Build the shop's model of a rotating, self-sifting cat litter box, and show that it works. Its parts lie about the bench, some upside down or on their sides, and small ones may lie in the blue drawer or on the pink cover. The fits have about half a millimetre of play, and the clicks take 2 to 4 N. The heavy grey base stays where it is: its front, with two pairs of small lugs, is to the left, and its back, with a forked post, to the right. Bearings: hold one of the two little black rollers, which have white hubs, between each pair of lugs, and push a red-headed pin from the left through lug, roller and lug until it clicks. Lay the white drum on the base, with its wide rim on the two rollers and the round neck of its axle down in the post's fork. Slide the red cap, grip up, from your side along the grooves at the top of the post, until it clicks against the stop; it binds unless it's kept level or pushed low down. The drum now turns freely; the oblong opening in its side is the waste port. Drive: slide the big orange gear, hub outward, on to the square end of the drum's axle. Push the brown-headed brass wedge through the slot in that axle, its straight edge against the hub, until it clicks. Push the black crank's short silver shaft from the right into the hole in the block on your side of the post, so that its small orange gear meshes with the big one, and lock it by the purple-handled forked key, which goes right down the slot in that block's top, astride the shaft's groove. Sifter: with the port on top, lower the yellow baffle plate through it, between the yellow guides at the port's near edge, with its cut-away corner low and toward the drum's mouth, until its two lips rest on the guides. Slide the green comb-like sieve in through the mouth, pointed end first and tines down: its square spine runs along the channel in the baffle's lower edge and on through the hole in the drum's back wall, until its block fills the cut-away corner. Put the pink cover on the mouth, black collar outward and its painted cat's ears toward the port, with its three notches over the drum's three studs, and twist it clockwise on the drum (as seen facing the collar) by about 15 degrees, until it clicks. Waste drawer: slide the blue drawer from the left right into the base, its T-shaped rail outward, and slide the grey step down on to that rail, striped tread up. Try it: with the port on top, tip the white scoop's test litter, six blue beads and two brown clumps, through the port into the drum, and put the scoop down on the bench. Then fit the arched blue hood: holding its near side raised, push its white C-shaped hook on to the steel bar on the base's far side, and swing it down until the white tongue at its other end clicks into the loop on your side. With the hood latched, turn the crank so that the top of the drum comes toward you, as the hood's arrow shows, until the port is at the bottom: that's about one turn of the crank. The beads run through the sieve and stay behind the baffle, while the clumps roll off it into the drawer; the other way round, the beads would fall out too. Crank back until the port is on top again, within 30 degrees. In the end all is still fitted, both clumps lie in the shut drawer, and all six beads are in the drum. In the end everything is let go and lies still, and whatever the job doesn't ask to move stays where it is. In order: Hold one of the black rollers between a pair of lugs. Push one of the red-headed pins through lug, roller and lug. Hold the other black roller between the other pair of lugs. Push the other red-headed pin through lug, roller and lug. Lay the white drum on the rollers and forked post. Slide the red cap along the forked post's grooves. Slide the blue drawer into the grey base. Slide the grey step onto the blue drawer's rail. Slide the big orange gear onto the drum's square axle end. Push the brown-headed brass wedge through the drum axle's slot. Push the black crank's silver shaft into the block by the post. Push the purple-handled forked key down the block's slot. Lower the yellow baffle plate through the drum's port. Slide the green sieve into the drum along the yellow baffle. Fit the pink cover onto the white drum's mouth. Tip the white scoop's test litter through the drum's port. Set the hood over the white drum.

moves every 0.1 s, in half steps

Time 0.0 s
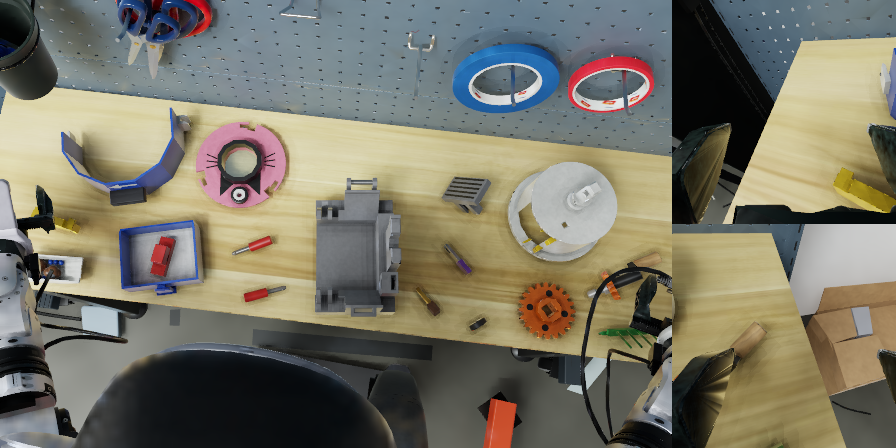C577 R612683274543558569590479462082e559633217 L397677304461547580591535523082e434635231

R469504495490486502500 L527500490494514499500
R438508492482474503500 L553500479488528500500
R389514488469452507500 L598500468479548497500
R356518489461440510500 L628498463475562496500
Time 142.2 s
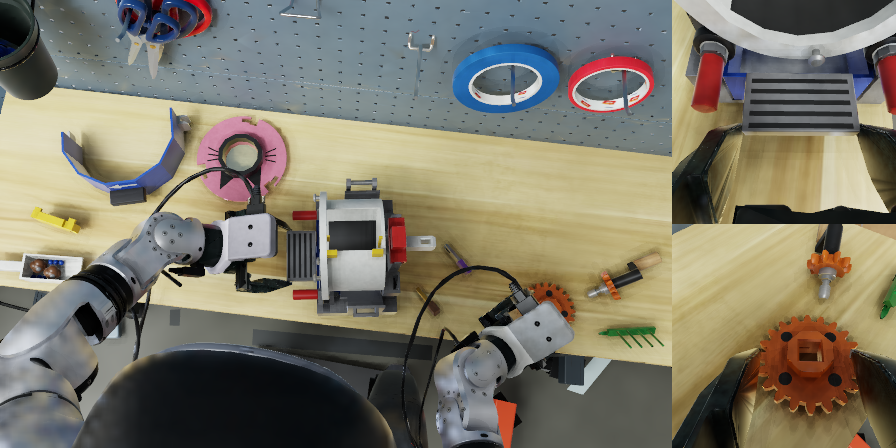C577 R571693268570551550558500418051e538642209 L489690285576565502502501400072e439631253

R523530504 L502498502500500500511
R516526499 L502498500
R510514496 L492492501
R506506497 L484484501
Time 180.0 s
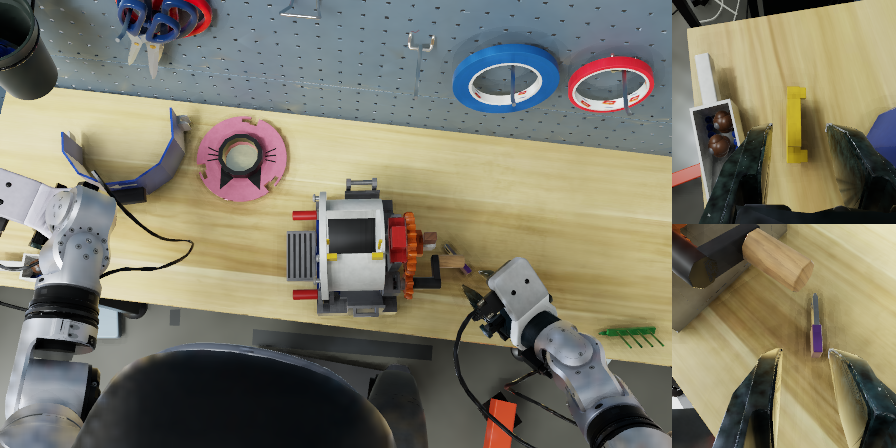C577 R546691278451565559577501563026e567625221 L409682297439577520532501595032e438635243

R516494510
R513496508
R509498505
R507500503
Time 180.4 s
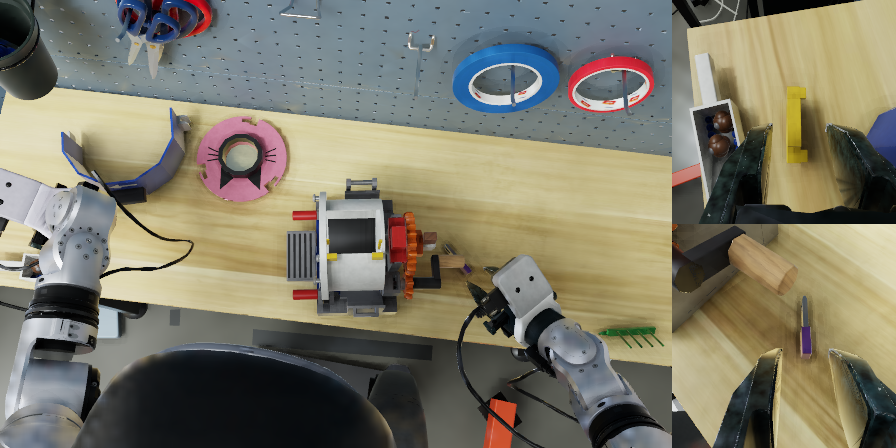C577 R547691279452564560578500562026e567625221 L409682297439577520532501595032e438635243

R504500501
hold
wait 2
R497510505 L496512501
R493522509 L494524501
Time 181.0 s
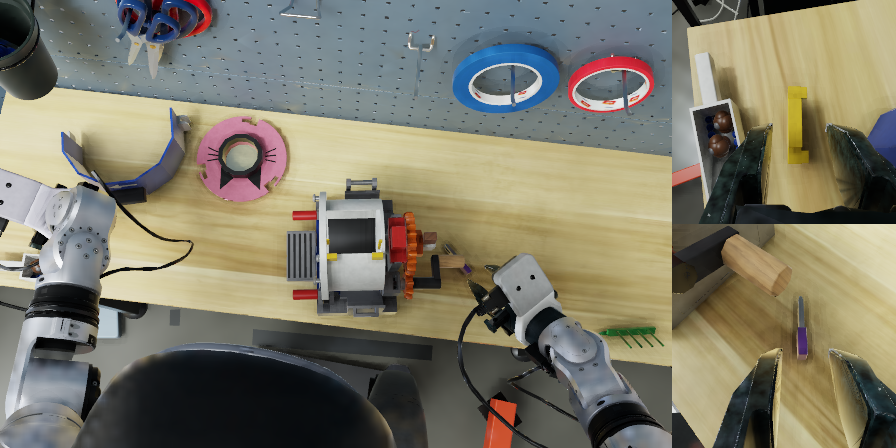C577 R547691280453564561579500561026e567626222 L409683297439577519531501595032e438635243

R495522507 L494522499
R496524501 L492520499
R494522499 L494518501
R492522501 L494520501
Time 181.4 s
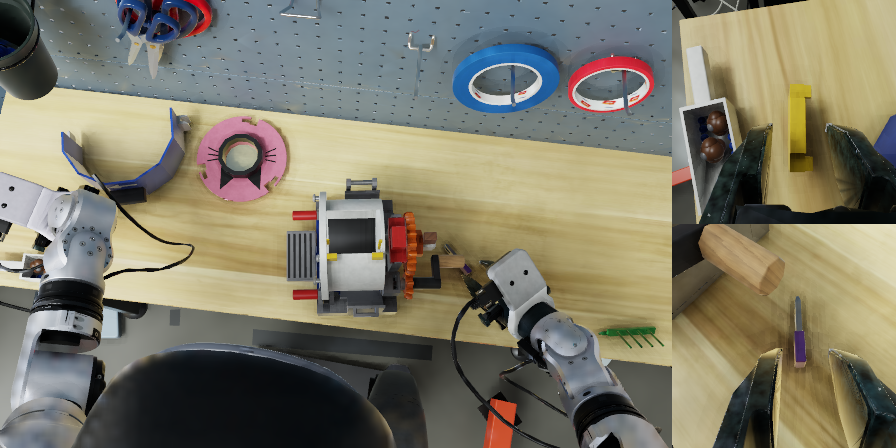C577 R547694282453563561579500561026e564629224 L408687297439577519531501595032e439635245

R494520501 L496518501
R494518499 L496516501
R494518499 L496516499
R494520499 L496516501
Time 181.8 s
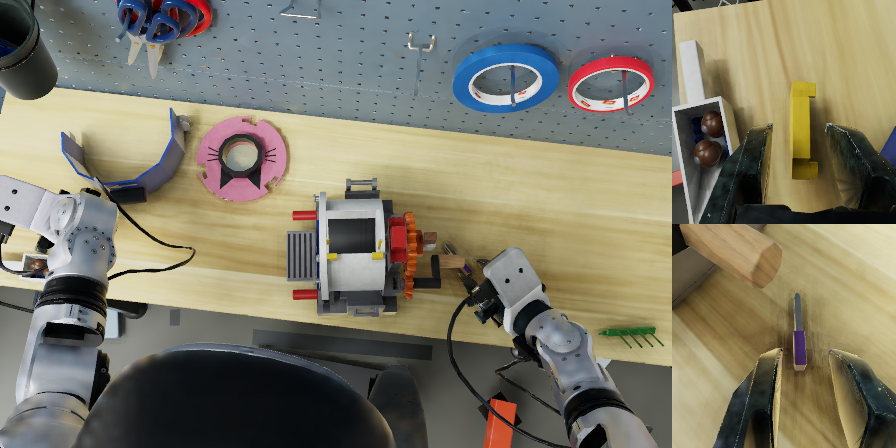C577 R546697283453564561579500561026e562631225 L407690297439577519531501595032e440635246

R494516499 L496512501
R495512497 L498506500
R495506495
R493506495498498500473 L500500502500502502468
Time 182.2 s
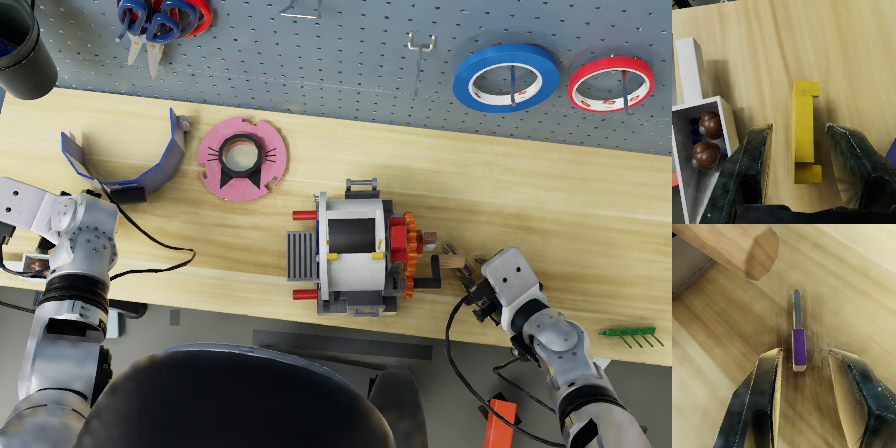C577 R546698283453564561580500561020e560632226 L407691297439577519531501595025e441635247

R493504495498498500473 L500500502500502502468
R495504495498498500487 L500500502498502502483
R495504497498498500494 L502500500498502502491
R497504496498500500494 L502500500500500502491
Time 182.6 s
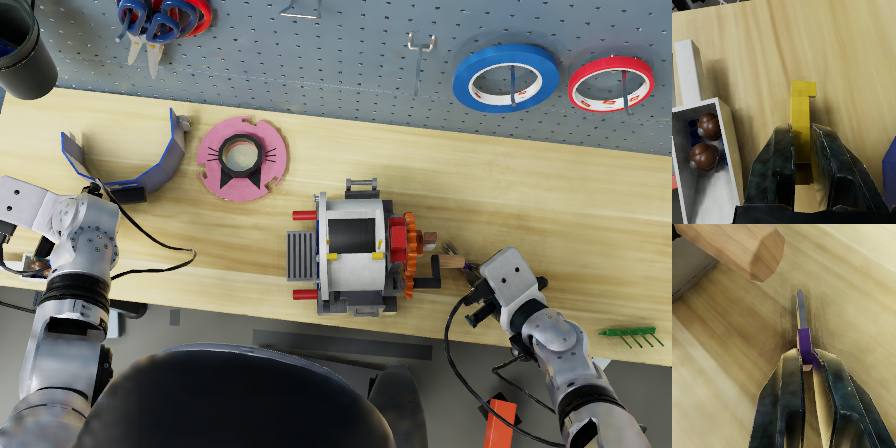C577 R546698283453564561579500561007e560632226 L407691297439577519531501595010e441635248

R497504496498500500494 L500500500500500500491
R497504496
R497504496
R500502498
R500502498
